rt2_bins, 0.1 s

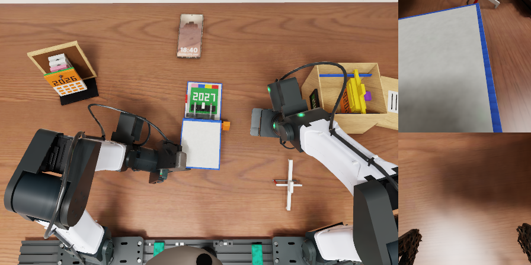R 322 -179 66, 39 -1 -92, -7 -100 -2, 93. L 207 55 42, -7 -87 -49, -100 7 1, 0. Camera 3 20 883, 34 0 -94, 0 -100 0

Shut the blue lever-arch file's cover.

0 128 128 128 128 128 128 1 130 128 143 132 127 127 255
